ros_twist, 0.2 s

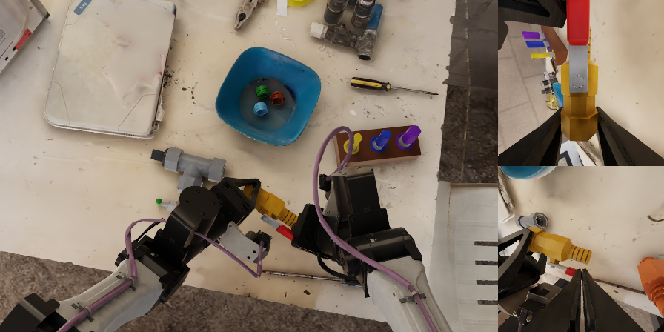R 272 -48 82, 13 48 -87, -11 -86 -49, 2. L 320 45 74, 66 -47 -59, -45 38 -81, 40. Camera 142 12 990, 23 4 -97, 17 -99 0

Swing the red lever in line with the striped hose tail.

right_twist: {linear: {x: 0.004, y: -0.001, z: 0.004}, angular: {x: 0.00, y: 0.00, z: 0.00}}
right_gripper: {position: 0.001}
left_twist: {linear: {x: 0.001, y: -0.008, z: 0.009}, angular: {x: -0.06, y: -0.03, z: 0.00}}
left_gripper: {position: 0.000}
